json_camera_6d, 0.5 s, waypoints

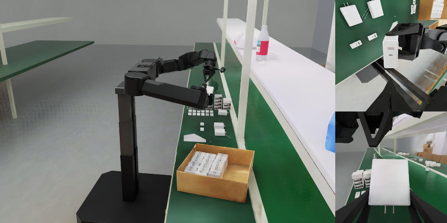R 256 -107 1982, 38 -40 84, 92 14 -36, 53. L 251 -200 2017, -25 94 -24, -31 -32 -90, 0. Base. Camera 807, 0 -94 -34
{"right": {"position": [0.256, -0.107, 1.982], "rotation": [-0.025, -0.908, -0.419, 0.924, 0.139, -0.356], "gripper": 0.053}, "left": {"position": [0.251, -0.200, 2.017], "rotation": [0.917, 0.153, -0.369, -0.308, -0.318, -0.897], "gripper": 0.000}, "base": [0.000, 0.000, 0.000]}

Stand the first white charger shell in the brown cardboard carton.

{"right": {"position": [0.256, -0.107, 1.982], "rotation": [-0.027, -0.908, -0.418, 0.924, 0.137, -0.357], "gripper": 0.012}, "left": {"position": [0.251, -0.200, 2.017], "rotation": [0.917, 0.152, -0.368, -0.307, -0.318, -0.897], "gripper": 0.000}, "base": [0.000, -0.025, 0.000]}
